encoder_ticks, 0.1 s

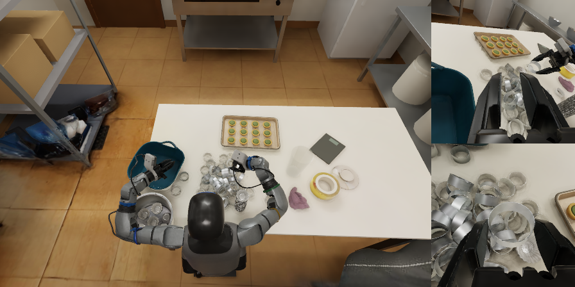R joints -54 -54 21 2 27 42 59, 358 -107 120, 39 67 -63, 91 -38 16, 48. L joints -21 86 17 -6 -106 52 -19, 312 170 234, 68 -70 -19, -60 -69 39, 20. Camera -193 -20 1123, 56 -1 -83, -3 -100 -1
1433,1437,2288,2067,2351,2529,2720,48,1806,3027,2246,1976,845,2641,1835,20

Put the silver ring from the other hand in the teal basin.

1395,1447,2312,1970,2345,2637,2657,37,1553,2982,1985,2004,848,2663,1869,20
